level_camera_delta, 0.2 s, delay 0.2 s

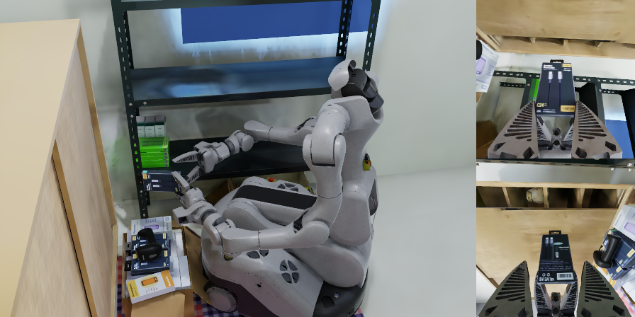R -239 1171 1603, -76 6 -65, 5 100 3, 119. L -238 1175 1543, -54 2 84, -6 -100 -2, 86. Camera 1710, 0 56 83, 100 0 0

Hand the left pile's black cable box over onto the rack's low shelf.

R497499503500501500500 L499497500501500500477
